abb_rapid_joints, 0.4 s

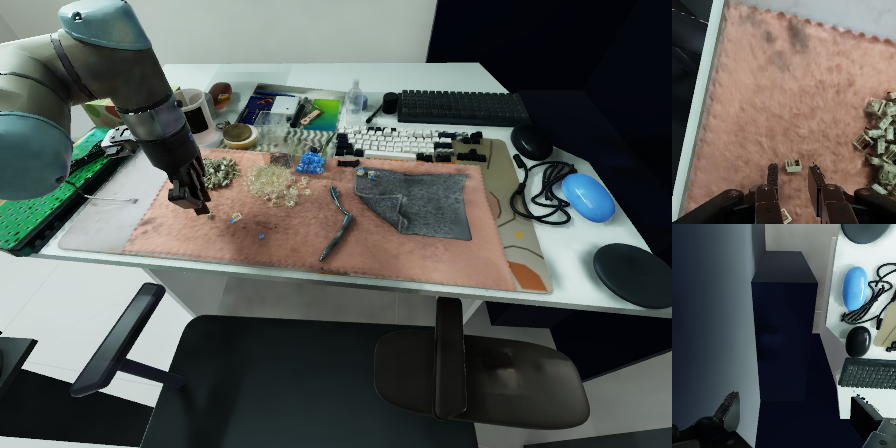R joints 44 -127 111 -95 -70 -42, 374 -649 419, 48 1 -88, -1 100 0, 88. L joints 32 -84 129 -135 -90 22, 335 302 52, 1 0 -100, 98 18 1, 27. Camera -45 6 482, 62 7 -78, 7 -100 -3
T_ROB_R: MoveAbsJ [44.2,-127.1,110.7,-94.9,-69.6,-41.7], vmax, fine, tool0;
T_ROB_R: g_MoveTo 87.6;
T_ROB_L: MoveAbsJ [31.9,-84.3,128.6,-134.9,-90.4,22.0], vmax, fine, tool0;
T_ROB_L: g_MoveTo 27.2;

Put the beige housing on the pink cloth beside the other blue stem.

T_ROB_L: MoveAbsJ [32.5,-82.3,129.4,-137.3,-90.9,18.7], vmax, fine, tool0;
T_ROB_L: g_MoveTo 26.7;
